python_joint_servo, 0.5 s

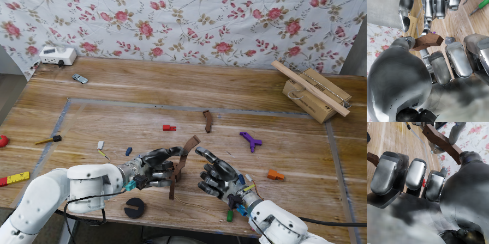R joints -30 -83 -79 -142 98 23 -23, 438 -53 224, 65 68 33, -38 -8 92, 34, tips 30 -137 246, 30 -180 245, 29 -143 144, 51 -138 138, 63 -148 117. L joints 58 35 16 -137 -103 51 61, 430 -17 230, 27 -96 -2, 29 10 -95, 11, tips -38 159 225, -39 180 226, -14 157 133, 6 159 130, 23 168 117. Camera 36 -36 891, 60 4 -80, 6 -100 0
right.servo_j([-0.519, -1.452, -1.373, -2.484, 1.716, 0.399, -0.394])
right.gripper.move(0.034)
right.move_thumb(0.030, -0.137, 0.246)
right.move_index(0.030, -0.180, 0.245)
right.move_middle(0.029, -0.143, 0.144)
right.move_ring(0.051, -0.138, 0.138)
right.move_little(0.063, -0.148, 0.117)
left.servo_j([1.008, 0.617, 0.278, -2.393, -1.791, 0.889, 1.070])
left.gripper.move(0.011)
left.move_thumb(-0.038, 0.159, 0.225)
left.move_index(-0.039, 0.180, 0.226)
left.move_middle(-0.014, 0.157, 0.133)
left.move_ring(0.006, 0.159, 0.130)
left.move_little(0.023, 0.168, 0.117)

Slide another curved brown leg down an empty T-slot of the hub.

right.gripper.move(0.036)
left.servo_j([0.978, 0.699, 0.310, -2.385, -1.840, 0.846, 1.103])
left.gripper.move(0.000)
